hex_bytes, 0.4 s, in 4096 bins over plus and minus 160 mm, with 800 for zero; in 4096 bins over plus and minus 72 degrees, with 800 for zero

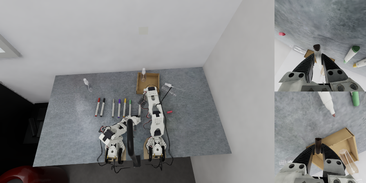R 49 811 414, -4 97 26, -82 -18 55, 10. L -13 849 289, 47 67 58, -88 41 24, 11. Camera 891, -2 88 48, 100 2 0

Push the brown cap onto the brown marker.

97D8C47D379E7C44ECFFF8457918068588137E2FFF
